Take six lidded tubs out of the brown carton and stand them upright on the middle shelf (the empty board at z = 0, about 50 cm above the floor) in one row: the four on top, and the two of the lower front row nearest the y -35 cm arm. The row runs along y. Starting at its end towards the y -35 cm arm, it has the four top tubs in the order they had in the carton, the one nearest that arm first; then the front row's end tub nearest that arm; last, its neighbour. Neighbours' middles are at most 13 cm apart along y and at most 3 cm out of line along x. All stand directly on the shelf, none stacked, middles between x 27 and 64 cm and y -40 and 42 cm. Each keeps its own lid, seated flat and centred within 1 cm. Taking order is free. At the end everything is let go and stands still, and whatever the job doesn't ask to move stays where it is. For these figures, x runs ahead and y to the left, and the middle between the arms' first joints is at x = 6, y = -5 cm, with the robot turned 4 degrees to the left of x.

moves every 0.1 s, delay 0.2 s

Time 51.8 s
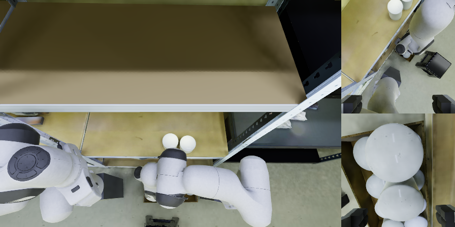C566 R483840276534594496512500599077e504684267 L433666266502600502558500418079e324652237

R500499501500500500488
R500499501500500500488
hold
R500499501500500500508
hold
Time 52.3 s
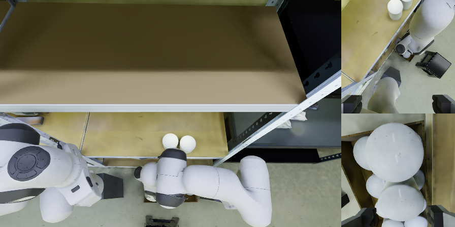C566 R483840276534594496512500599065e504684267 L433666266502600502558500418079e324652237

hold
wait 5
R498514499502498500514
R497529498503495500514
R496540497504493499508
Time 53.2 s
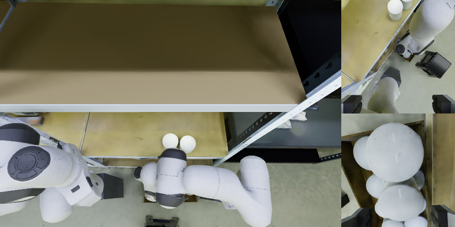C566 R483840276534594496512500599070e504686266 L433666266502600502558500418079e324652237

R497538497504493499500
R498539499504494499500
R498535501503496500500
R497532503503497500500
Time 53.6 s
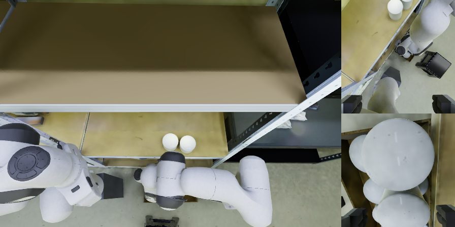C566 R483847275535594498508499600078e503691265 L433666266502600502558500418079e324652237

R497528504503497500500
R497524504503498500500
R497520503502498500500
R500515502502498500500
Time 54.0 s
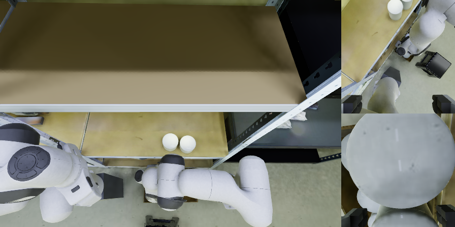C566 R483855275535594499507499600078e504699264 L433666266502600502558500418079e324652237

R504511502502498500500
R505508502502498500500
R505506502502498501500
R505505502502498501500
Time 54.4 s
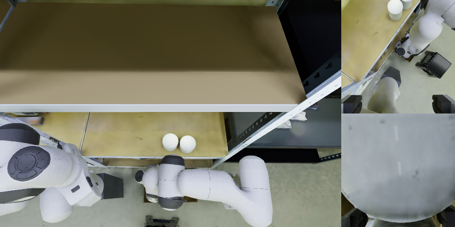C566 R483858275535594499507499600078e504703264 L433666266502600502558500418079e324652237

R505504502502498501500
R505504502502498501500
R504503502502498501500
R503503502502498502500
